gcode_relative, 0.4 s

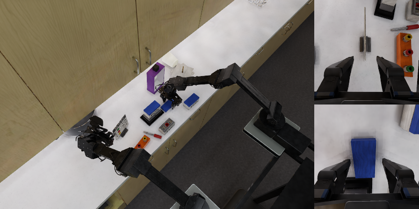R 491 -107 20, -2 -1 -100, -100 -2 2, 63. L 549 287 129, 10 -70 -71, -97 -23 9, 45. Camera 29 487 1264, 35 -37 -86, -71 -70 1

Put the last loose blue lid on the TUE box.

T1 G91 G1 X-0.2 Y-1.0 Z-1.3 A0.0 B0.0 C0.0 S64.7
T2 G91 G1 X0.0 Y0.0 Z0.0 A0.0 B0.0 C0.0 S45.7
